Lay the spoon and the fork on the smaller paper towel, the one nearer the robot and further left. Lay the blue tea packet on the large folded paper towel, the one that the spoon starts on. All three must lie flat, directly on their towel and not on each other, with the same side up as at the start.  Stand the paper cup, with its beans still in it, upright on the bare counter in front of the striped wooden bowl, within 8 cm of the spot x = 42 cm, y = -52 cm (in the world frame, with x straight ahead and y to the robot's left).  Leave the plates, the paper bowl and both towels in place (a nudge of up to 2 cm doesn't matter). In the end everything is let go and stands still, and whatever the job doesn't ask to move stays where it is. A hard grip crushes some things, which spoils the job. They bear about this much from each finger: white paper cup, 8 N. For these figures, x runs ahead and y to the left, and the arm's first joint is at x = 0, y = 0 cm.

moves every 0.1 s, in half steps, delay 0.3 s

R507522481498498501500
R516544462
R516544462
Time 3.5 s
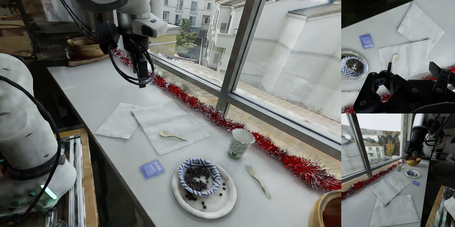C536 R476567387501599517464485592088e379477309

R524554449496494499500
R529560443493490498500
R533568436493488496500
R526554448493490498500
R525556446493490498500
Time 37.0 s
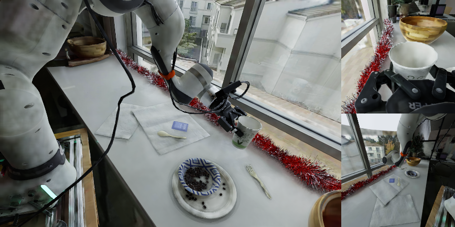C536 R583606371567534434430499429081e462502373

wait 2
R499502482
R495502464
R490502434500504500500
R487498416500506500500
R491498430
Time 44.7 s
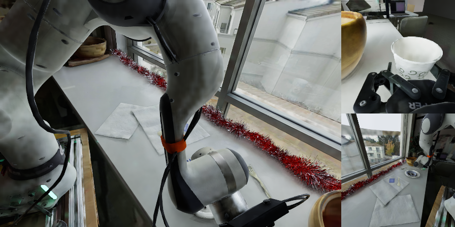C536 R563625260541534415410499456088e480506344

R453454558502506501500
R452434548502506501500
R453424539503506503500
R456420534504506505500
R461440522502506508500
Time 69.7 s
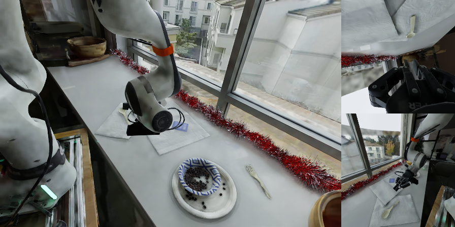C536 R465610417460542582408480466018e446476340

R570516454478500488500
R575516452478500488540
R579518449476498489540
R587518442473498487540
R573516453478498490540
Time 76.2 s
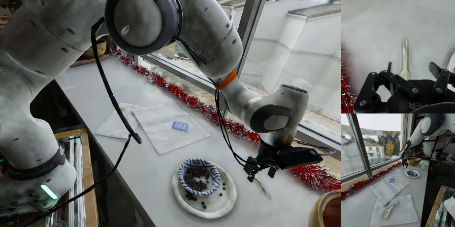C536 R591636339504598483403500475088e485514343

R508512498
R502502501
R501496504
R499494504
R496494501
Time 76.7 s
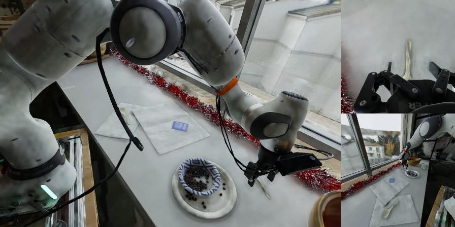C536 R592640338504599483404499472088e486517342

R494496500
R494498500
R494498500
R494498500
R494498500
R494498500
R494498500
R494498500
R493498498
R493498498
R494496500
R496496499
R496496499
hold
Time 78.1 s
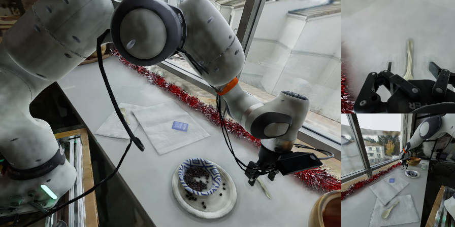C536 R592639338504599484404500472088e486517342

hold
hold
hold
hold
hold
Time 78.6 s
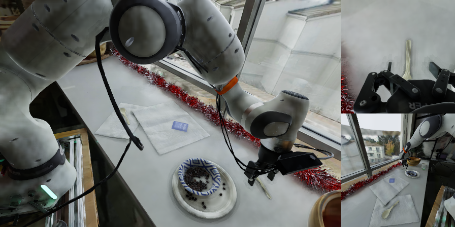C536 R592639338504599484404499472088e486516342

R508498498
R512498492
R516496491
R516496491
R514498492
R513500494
R513502494
R513502494
R513502494
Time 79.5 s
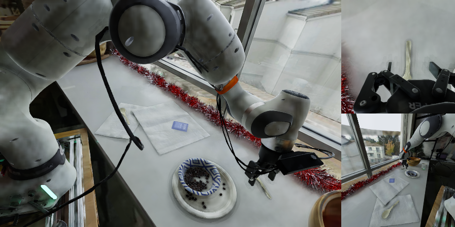C536 R592638338504599484404499472088e486516342

R511502495
R510504497
R508508500
R505510503
R503508503
R503504503
hold
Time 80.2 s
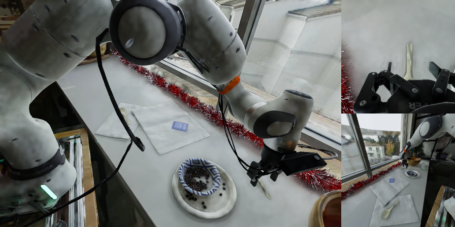C536 R593638337504599484404499472088e486517341

hold
hold
hold
R496498501
R496500501
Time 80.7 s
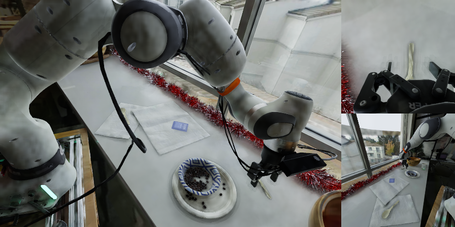C536 R594639337504599484404499472088e487518341

R496500501
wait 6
R498498499500502500460
R498498499500502500460
R498498499500500500460
R496498501500500500460
R496498501500500500460
R498498501500500500460
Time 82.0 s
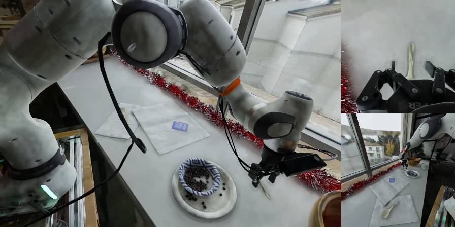C536 R594639337504599484404499472064e487518341

R498496501500500500460
R500496500499500498467
R500496500499500498477
R500498500499500498487
R500500500499500498490
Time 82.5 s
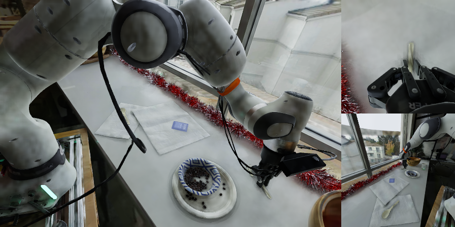C536 R594639337504599484404499472013e487518341

R502500499499500498491
R502502501499500498491
hold
hold
hold
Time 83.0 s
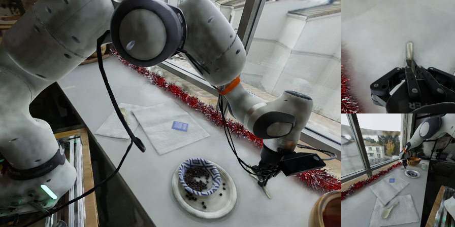C536 R593638337504599484404499472009e486517341

hold
R502488499
R502476499
R501454498
R499436498
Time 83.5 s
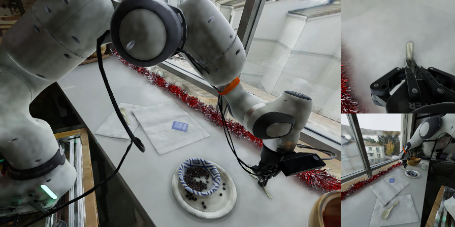C536 R594638337505599484404500472009e486516341

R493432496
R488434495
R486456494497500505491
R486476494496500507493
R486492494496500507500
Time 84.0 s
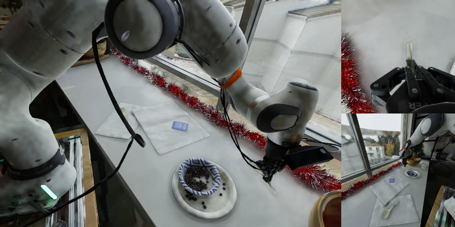C536 R596628338507599485404503472004e484513341

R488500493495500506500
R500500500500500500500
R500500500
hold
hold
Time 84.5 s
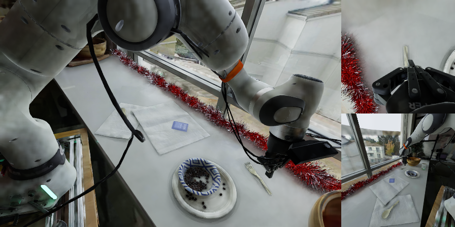C536 R595626338506599485404502472000e483510341

R502512508505498503540
R502524514510498505540
R501538518515496508540
R503550518519494509535
R506544513517494507525
R511542509512496507516
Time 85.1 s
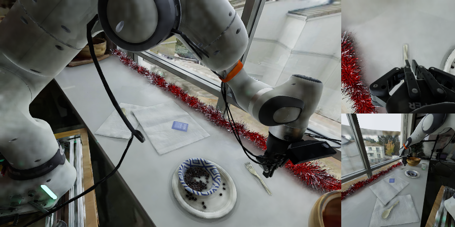C536 R594628340505599488404501472027e484511340

R517536507509496503506
R518534511507496502500
R518532511507496502500
R517526509507496502500
R518526505506496500500
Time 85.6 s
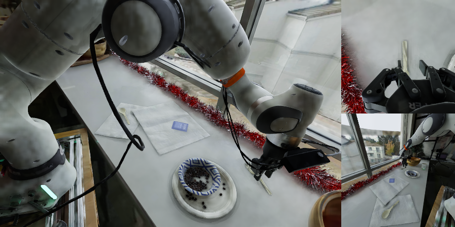C536 R592633341502600492404500472048e485514338

R518526503506496500500
R518528503506496500500
R520528502506496500500
R522522504506496498500
R522518504506496498500
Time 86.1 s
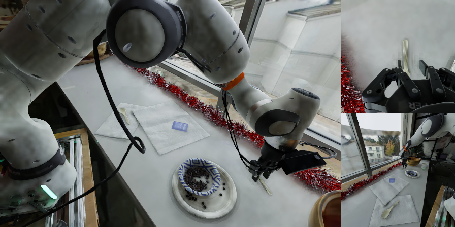C536 R592636342501600493404499471048e486516338

R522514504506496498500
R520512504506498498500
R520512504506498498500
R518512503
R513510500
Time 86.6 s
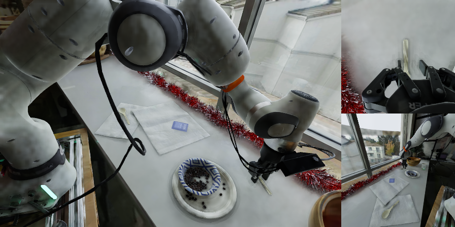C536 R593638342501600493404499471048e487517338

R508506500
hold
hold
R499496502
R496496501
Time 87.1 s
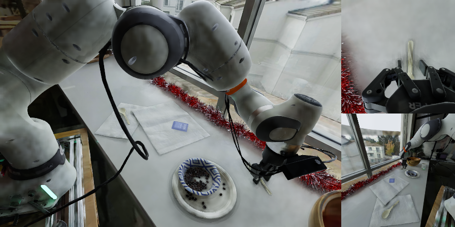C536 R595640342502600495405500470048e488520337

R496498499
R494498500
R494498500
R494498500
R494498500
R494498500
R494498500
R494498500
R494498500
R496498499
R496496499
R496496499
R498496499
R498496501
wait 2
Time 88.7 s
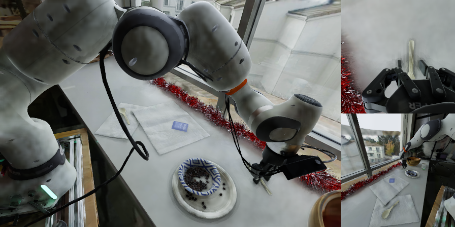C536 R595640342502600495405500470048e488520337

hold
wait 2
R499500498500500500460
R501500498500500500460
R501500498500500500460
R501500498500500500466
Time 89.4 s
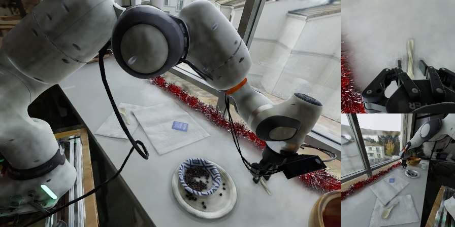C536 R595639342502600495405500470045e488519338

R501500498500500500476
R501500498500500500486
R501500498500500500490
R501500498500500500490
R501500498500500500490
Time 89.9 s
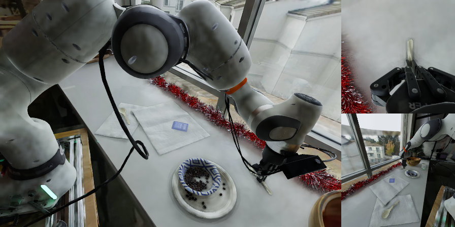C536 R595639342502600495405500470010e488519338

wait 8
R501494502
R501488502
R501476502
R501468502
R500454500
R498446501
R496444501
R496448499
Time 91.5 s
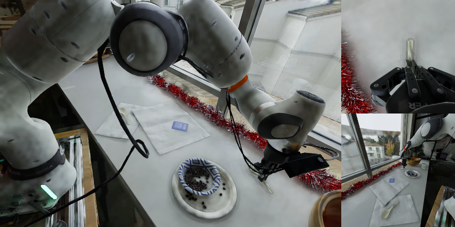C536 R595636342502600495405500470010e487517337

R494466500
R491484499
R491498499
R491504499
R491504499
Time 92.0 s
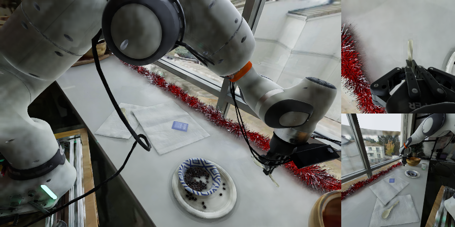C536 R596626342502600496404501471010e485514337

R493502498
R496500499
hold
hold
hold
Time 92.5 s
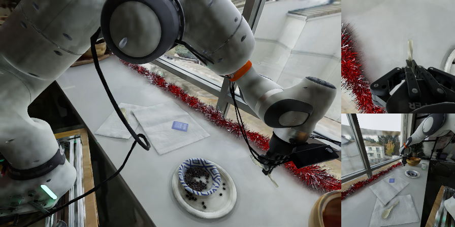C536 R595627342501600496404500471010e485513337

hold
hold
R504502501
R504502501
R502502501
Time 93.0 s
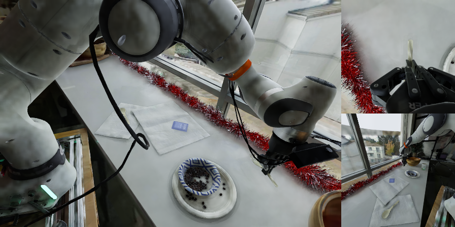C536 R594626342501600496404499470010e485512337

hold
hold
hold
hold
R474494512
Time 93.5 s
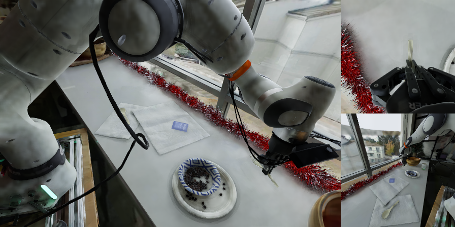C536 R595627342502600495405500470010e484512337

R446488523
R446486523
R431478527
R421472528498500501490
R407468530
R425474523
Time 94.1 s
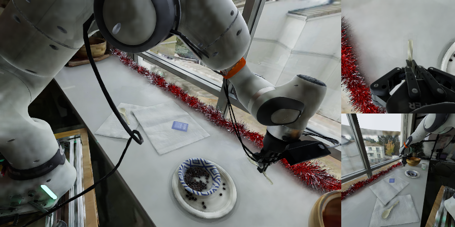C536 R588626346502600496405500468010e481506338

R420474524
R415476524500504500490
R406478529
R427482520
R423482523500504500490
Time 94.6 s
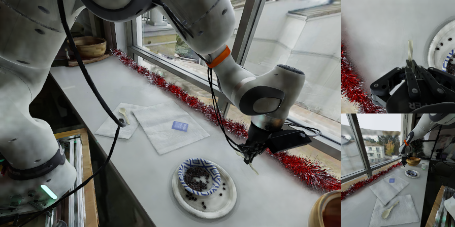C536 R575622352502600495406500465010e473496340

R420484524
R411486529499502498490
R429488522
R425488523
R422488524499504498490
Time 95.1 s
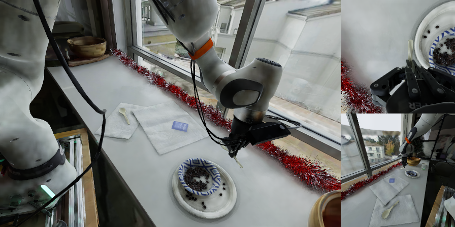C536 R563621357501600496407499463010e466489341

R414490528
R434490522
R430490523499504498490
R428490524
R417490529499504498490
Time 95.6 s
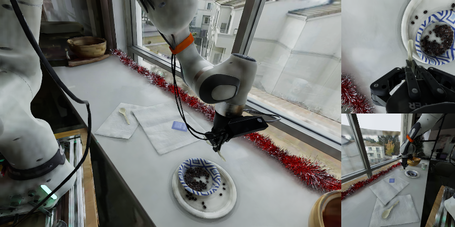C536 R548621363501600496408500460010e458482341

R436490522
R432488525499504498490
R430488523
R421490528499504498490
R440490522
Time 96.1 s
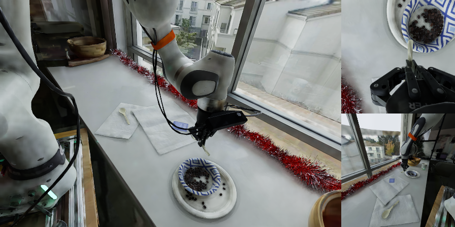C536 R534621368501600496409499458010e451478342

R436490524
R432492525499504498490
R421494530
R441494524
R439494525499504498490
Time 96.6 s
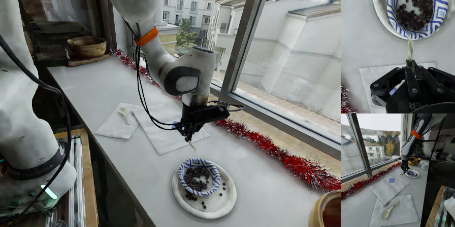C536 R522621373501600495410499456010e445475341

R435494526
R426496531501504496490
R442494524
R439494525501504498490
R435494526499504498490
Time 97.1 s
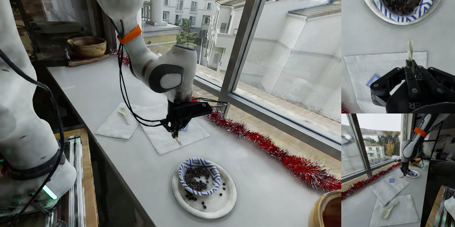C536 R509622379501600495411499454010e439473342

R426496533
R446496527
R442496528501504496490
R438496529
R426498533501504498490
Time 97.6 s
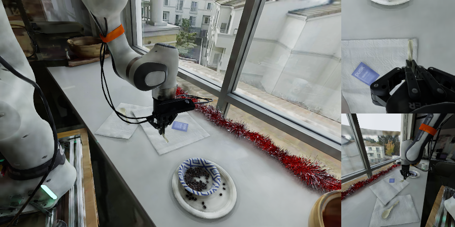C536 R495623384501600495412498452010e433471342

R446494527
R442494528501504498490
R438494531
R426498537501504498490
R445496531501506498490
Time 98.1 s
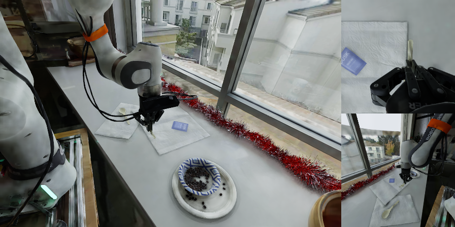C536 R482624389502600495414499449010e428470342

R441496533501506498490
R439496533501506498490
R426498539502506499490
R443496532502508499490
R442500535502508499490
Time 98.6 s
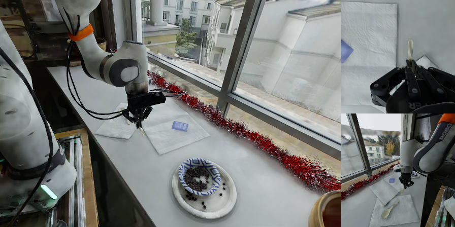C536 R470625394502600495415499447010e424469343

R438504536502510499490
R429508541502510499490
R443508534502510499490
R453520531502510499490
R464530526502510499490
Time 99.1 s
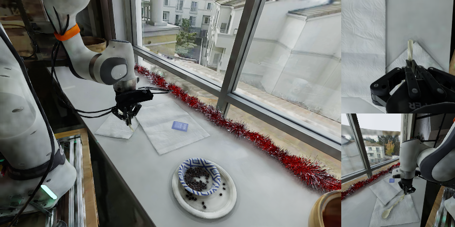C536 R457627399503600495416500446010e422469344

R468536524501510502490
R470538524501510502490
R474534525501510502490
R485526526501510502490
R492524523501510502490
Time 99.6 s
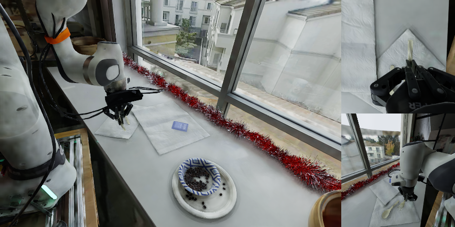C536 R448630402504600495416501446010e423470347

R501522523501510502490
R503522522501508502490
R503524522501508502490
R503526522500508500490
R504522522500510500490
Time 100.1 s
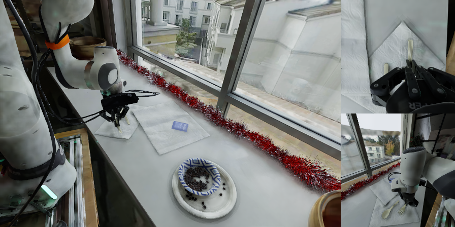C536 R444634403503600495416500446010e427472351

R508516520500510500490
R510512520500510500490
R512508519500508500490
R512506517500508500490
R512506517500508500490
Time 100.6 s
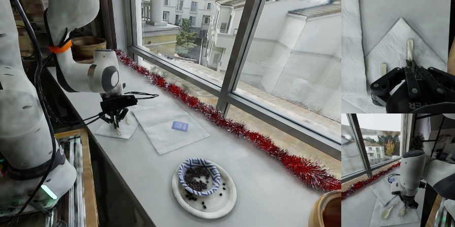C536 R443637403503600495416500446010e429473354

R510506514500508500490
R507506508
R503504503
hold
hold
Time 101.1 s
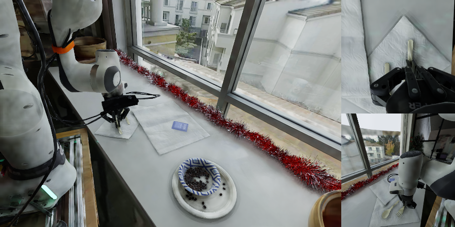C536 R445637405503600496414500449010e430474355

hold
R501496498
R501496498
R501496498
R501496498
R501496498
R501496498
R501496498
R501496498
R501496498
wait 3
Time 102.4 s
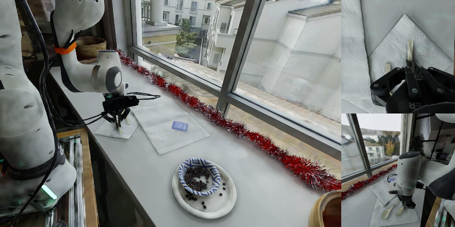C536 R445637406503600496413500450010e431474356

R497500497
R497502497
R498502499
R498500499500498500526
R498500501500498500526
R498500501500498500526
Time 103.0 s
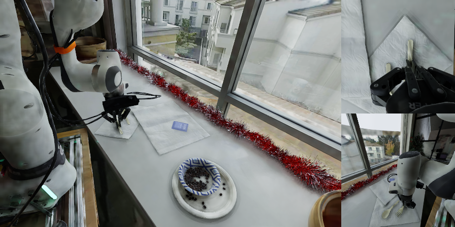C536 R445637405503600495413500450010e431474355

R498500501500498500516
R500500500500500500506
hold
hold
hold
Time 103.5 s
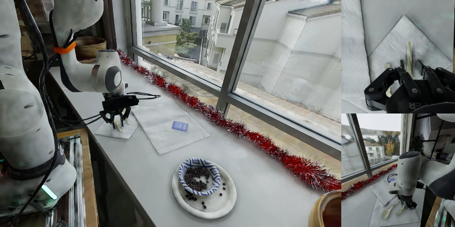C536 R445637405503600495414500450036e430473354

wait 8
R508476498
R515454493
R534424481
R551404468
R566398450
R574402440
R569418439
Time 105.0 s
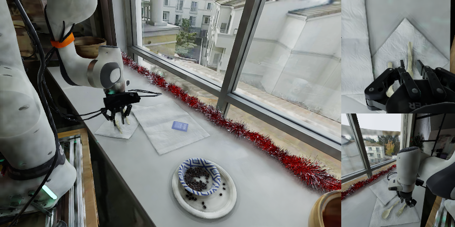C536 R448630404501600495413498451036e424471348

R564434441
R542460460
R522480477
R507494489
R503500495
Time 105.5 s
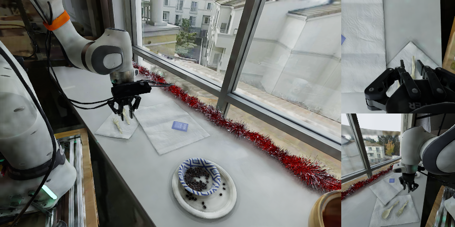C536 R460616395504600494414500450036e410467334

hold
hold
hold
hold
hold
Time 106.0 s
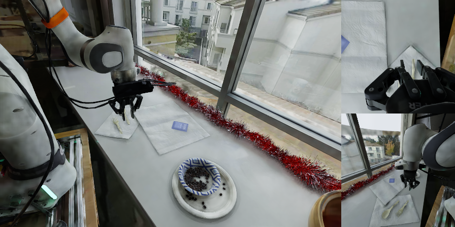C536 R461615394503600495414500450036e408467332

hold
hold
hold
hold
hold
